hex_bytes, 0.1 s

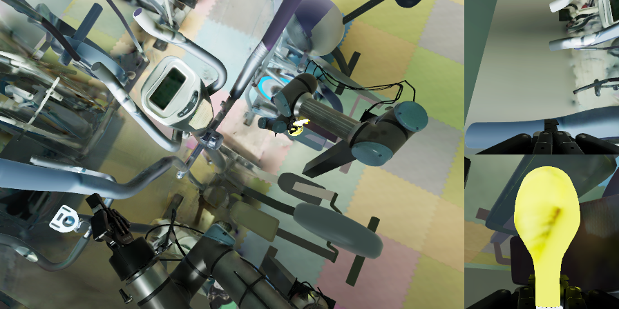R 464 1657 598, 89 44 13, -13 -3 99, 30. L -284 530 25, -60 -9 80, -6 100 7, 1. Camera 2052, 0 97 23, 100 0 0

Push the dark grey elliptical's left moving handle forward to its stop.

7FB8007FC800800800FEA800800800800800800FEB
